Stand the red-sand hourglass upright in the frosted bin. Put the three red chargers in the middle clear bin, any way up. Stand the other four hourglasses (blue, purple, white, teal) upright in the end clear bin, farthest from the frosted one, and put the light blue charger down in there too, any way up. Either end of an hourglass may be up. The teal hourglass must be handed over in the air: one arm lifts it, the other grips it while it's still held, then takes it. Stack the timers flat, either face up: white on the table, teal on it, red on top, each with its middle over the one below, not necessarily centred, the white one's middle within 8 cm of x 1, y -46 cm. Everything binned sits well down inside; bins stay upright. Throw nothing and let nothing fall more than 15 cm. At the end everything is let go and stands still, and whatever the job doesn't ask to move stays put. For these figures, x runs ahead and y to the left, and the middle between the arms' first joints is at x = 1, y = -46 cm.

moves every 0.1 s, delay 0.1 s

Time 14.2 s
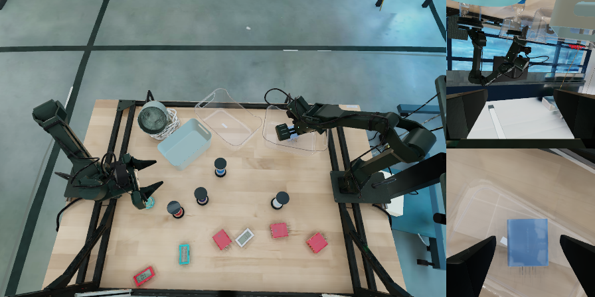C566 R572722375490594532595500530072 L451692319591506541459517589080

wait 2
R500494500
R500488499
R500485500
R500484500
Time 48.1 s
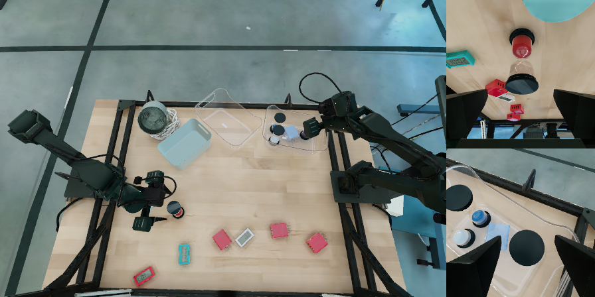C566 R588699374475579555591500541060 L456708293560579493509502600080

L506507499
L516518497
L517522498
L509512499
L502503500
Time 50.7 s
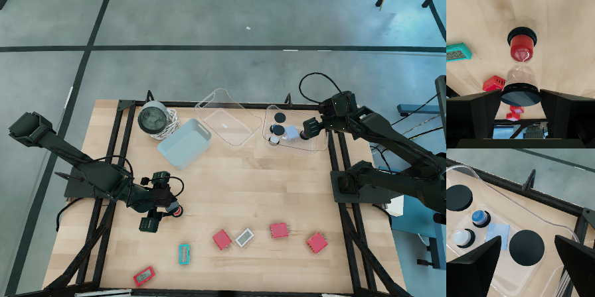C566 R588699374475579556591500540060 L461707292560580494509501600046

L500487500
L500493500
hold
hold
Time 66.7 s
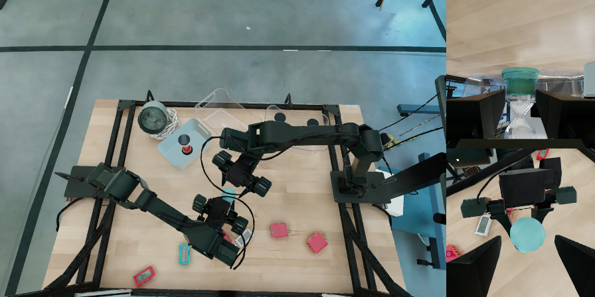C566 R508686298464579451419499559060 L505714302539551577410502543035

hold
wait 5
R497506496
R491518489
R491523487
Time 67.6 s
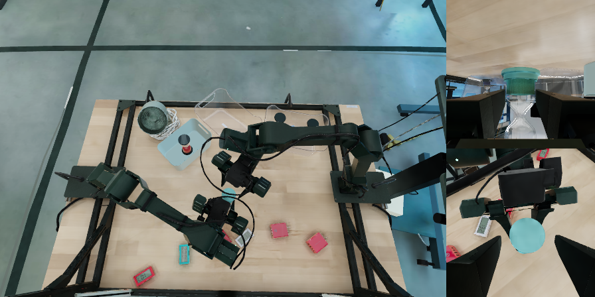C566 R508687297464579451419499558060 L505714302539551577410502543035

R495514493
R499503499
hold
hold
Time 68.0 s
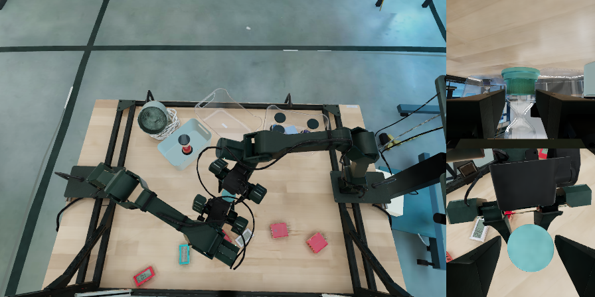C566 R506692294464579450419500558060 L505714302539551577410502543035

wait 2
R500500501500500500460
R500500500500500500460
R499500501500501500460
R500500500500500499460
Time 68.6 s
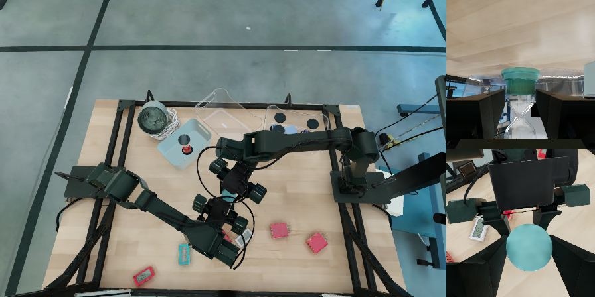C566 R506692294464579451419500559046 L506714302539551577410502543035

R500500500500500500460
R500500500500500500460
hold
hold
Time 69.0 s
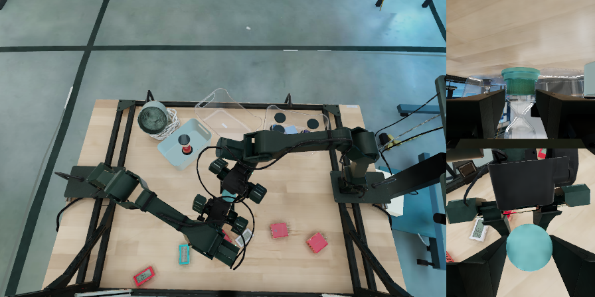C566 R506692294464579451419500559046 L506714302539550577410502543035

hold
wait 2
L499500500500500500540
L500500500500500500540
L500500501500500500537
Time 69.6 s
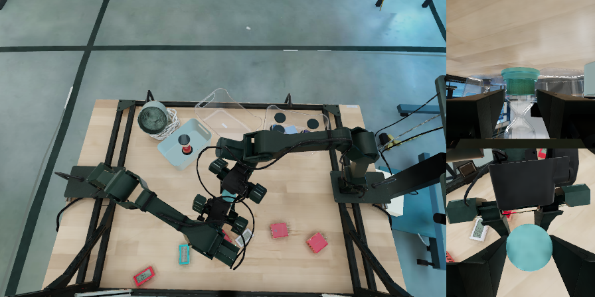C566 R506692294464579451419500559046 L505714302539550577410502543048

L500500500500500500518
hold
hold
hold
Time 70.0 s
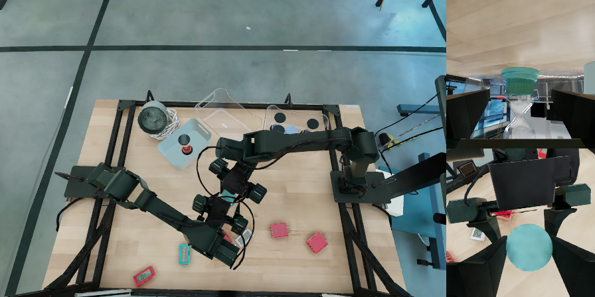C566 R506692294464579451419500559046 L505714302539550577410503543075

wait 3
R501495503 L497497495
R503490506 L495493491
R504487507 L494491489
R504486506 L494491490
R504487506 L494492489
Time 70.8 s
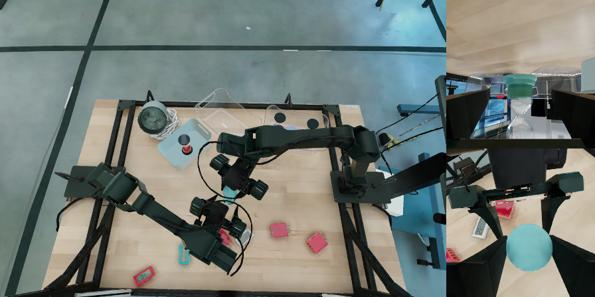C566 R507689297464580451419500559046 L504711298539550577410502544075

R504487506 L494492489
R504487506 L494491489
R503487506 L495492490
R502493503 L498496494
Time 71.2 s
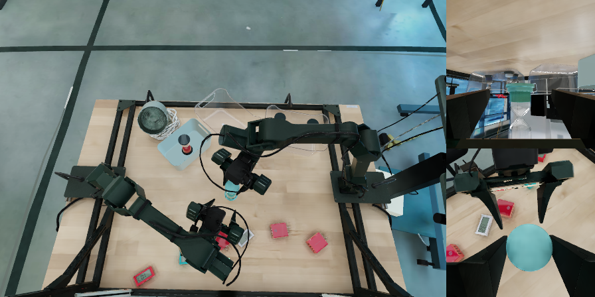C566 R508683299464579451419500559046 L501707294539550577410503544075

R501498501
hold
hold
hold
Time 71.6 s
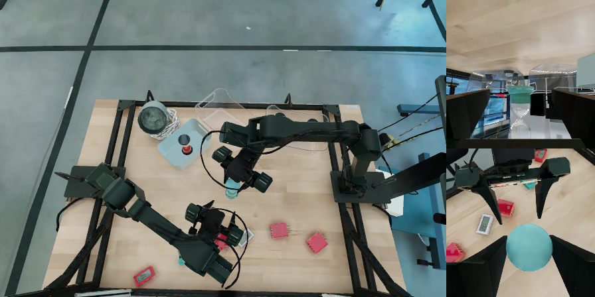C566 R509682300464579451419500559046 L501707293539550577410503543075

hold
R501498503501502500490
R506496513501508499490
R513493527502515497490
R522491541503523495490
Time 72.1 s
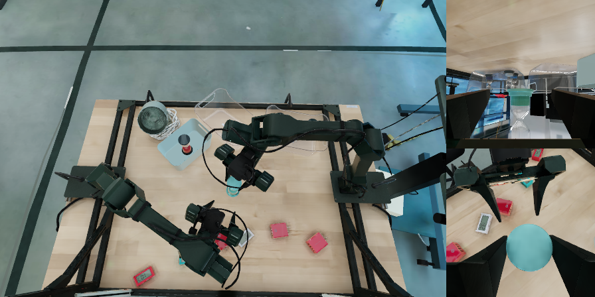C566 R510681303462580454423500564046 L501707293539550577410503543075

R531488550503529495490
R540489556503535495490
R549490559502540495490
R557492559502544496490
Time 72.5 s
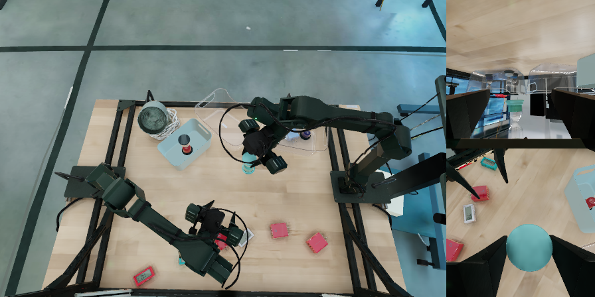C566 R523676323452585476457501590046 L501707293539550577410503543075

R563495556502547498490
R568499550501548499490
R571502544501548501490
R571505537502546503490
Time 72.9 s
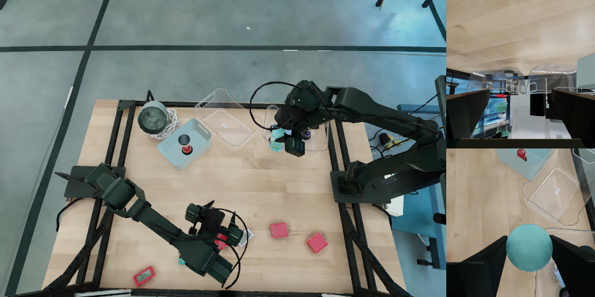C566 R547674345451586512520498598046 L501707293539550577410503543075

R568508530502544504490
R562510522502540505490
R554511516503535505490
R544510511503529505490
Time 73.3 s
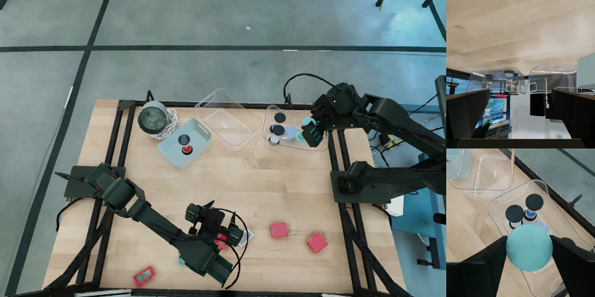C566 R573677357462583541571498570046 L501707293539550577410503543075

R532507508502521504490
R519504504501512502490
R508502502501505501490
R502501500
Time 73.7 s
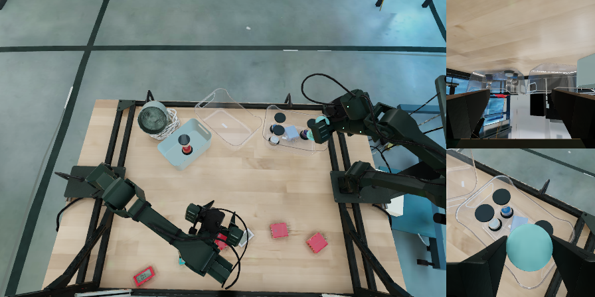C566 R584679360470580552587500550046 L501707293539550577410503543075

hold
hold
hold
hold
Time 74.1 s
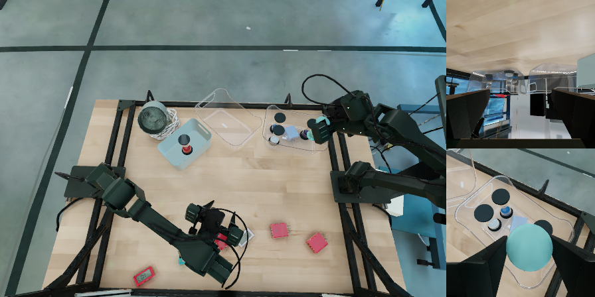C566 R584679360470579553587500550046 L501707293539550577410503543075

R500505501
R498521502
R497539503
R497551502
R500554500
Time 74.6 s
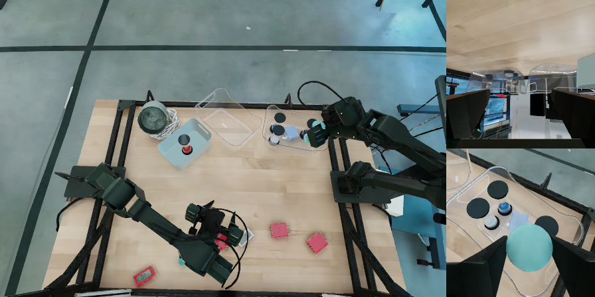C566 R584690360470580552587500550046 L501707293539550577410503543075

R502548498
R502531498
R501512499
hold
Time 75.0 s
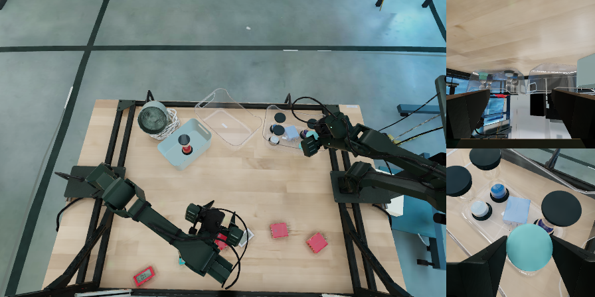C566 R584706360470580552587500549046 L501707293539550577410503543075

hold
hold
hold
R500500500500500500516
R501500500500500500516
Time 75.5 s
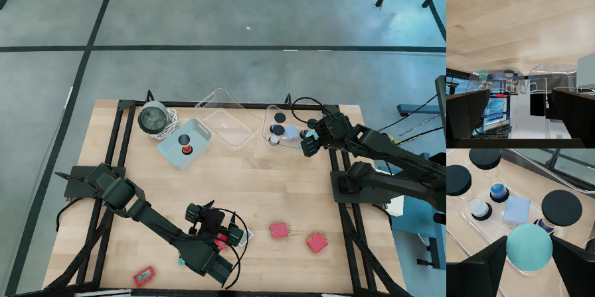C566 R584706360470580553587500549046 L501707293539550577410503543075

R500500500500500500514
hold
hold
hold
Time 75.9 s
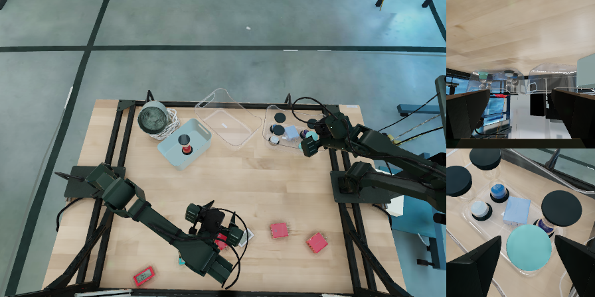C566 R584706360470579553587500549060 L501707293539550577410503543075

hold
R500495500
R500488500
R501485500
R501485500
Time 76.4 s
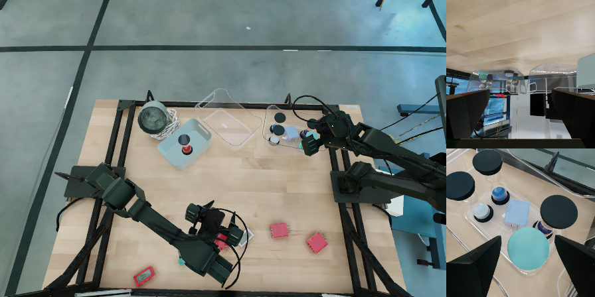C566 R584703360470579553587500549060 L501707293539550577410503543075

R500488500
R499493500
hold
hold
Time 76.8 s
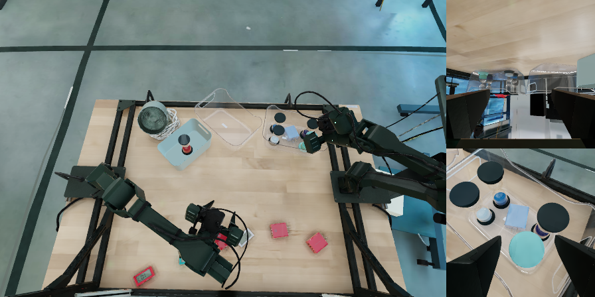C566 R584699360470579553587500549060 L501707293539550577410503543075

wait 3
L498502497498501502500
L493508487493504506500
L486515473487507512500
L481519459482511516500
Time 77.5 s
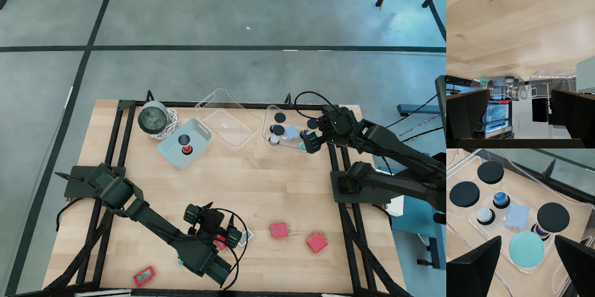C566 R584699360470579553587500549060 L499709290538557573411500546075

L475519449479515518500
L471517444478519519500
L469514442478521518500
L471509447480520516500
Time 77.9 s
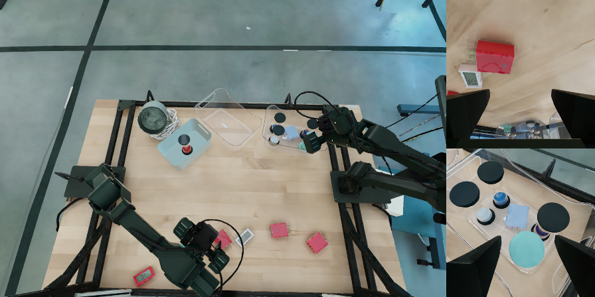C566 R584699360470579553587500549060 L488716268532583545424495564075

L475504458484517512500
L484501474490511507500
L493500489496505502500
L499499498
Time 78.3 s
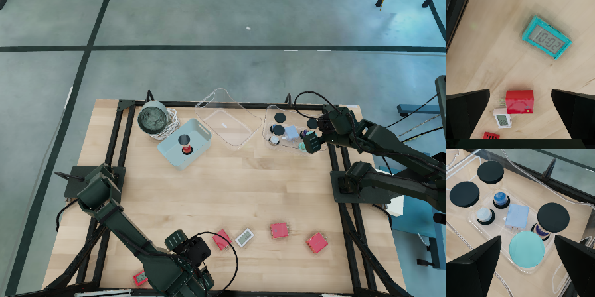C566 R584699360470579553587500549060 L479718254525594522438499579075

hold
hold
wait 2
L500500500500500500505
L500500500500499500505
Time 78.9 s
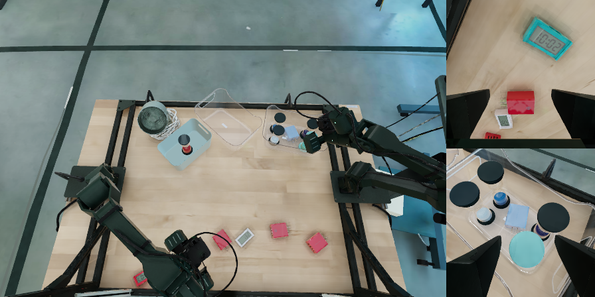C566 R584699360470579553587500549060 L479718253526594521439499579076

hold
hold
hold
hold
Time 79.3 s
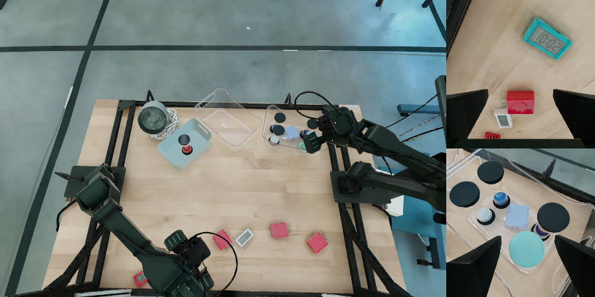C566 R584699360470579553587500549060 L479718253526594521438499579079

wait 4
L511508505500501500500
L533526519500503500500
L549541533500504500500
L541537531501503500500
L519518516
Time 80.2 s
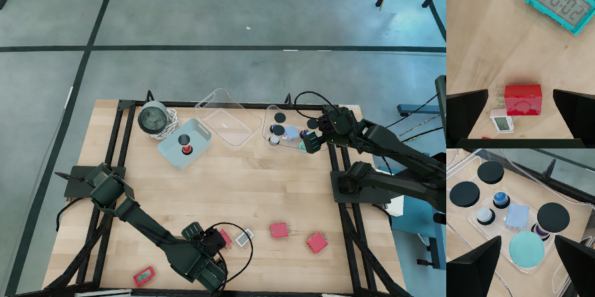C566 R584699360470579553587500549060 L492729262526594520441499581079

L504503501
hold
hold
hold
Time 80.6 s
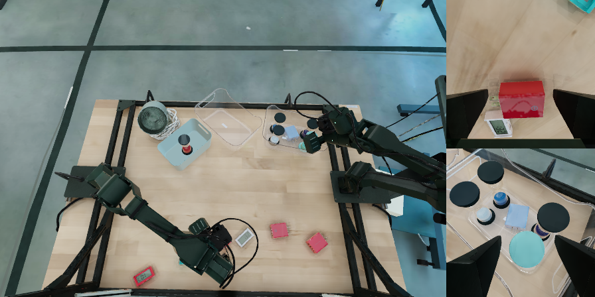C566 R584699360470579553587500549060 L494732264526594520442499581079

hold
L500499500499500500460
L500499500499500500460
L500499500500500500460
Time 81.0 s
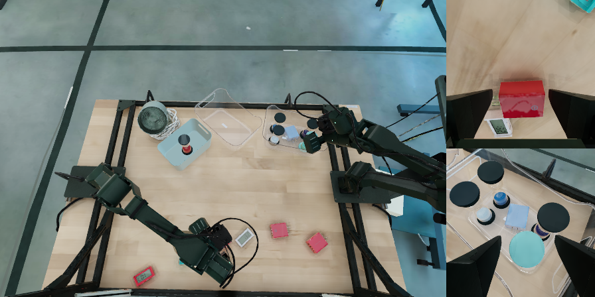C566 R584699360470579553587500549060 L494731264526594520441499581061

L499500500500500500460
L499500500500500500460
L500500500500500500460
hold
